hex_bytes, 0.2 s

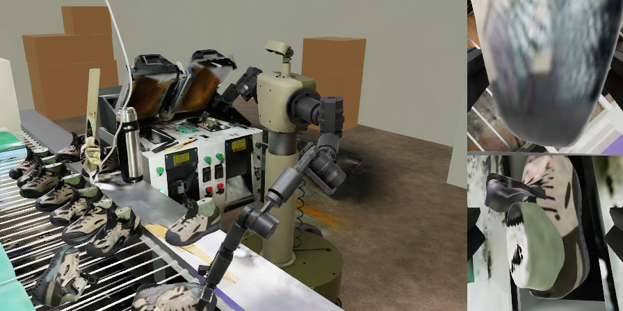R -101 640 2657, -62 75 22, 75 48 46, 77. L -103 878 1065, -42 91 0, 9 4 100, 73. Camera 897, 0 34 94, 100 0 0

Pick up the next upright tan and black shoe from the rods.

8008008008008008000007D38307E5800800800931
